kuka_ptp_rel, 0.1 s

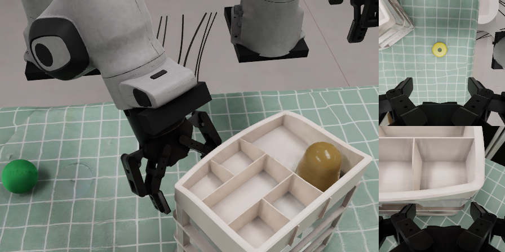R joints 16 11 -1 -148 -41 195 -20, 501 -13 151, 48 30 -82, 54 -84 0, 85. L joints 0 -40 -1 -154 1 112 45, 321 248 300, -5 3 -100, -100 3 5, 85. Camera 843 -58 689, -65 8 -75, 13 99 0

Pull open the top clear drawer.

; hold
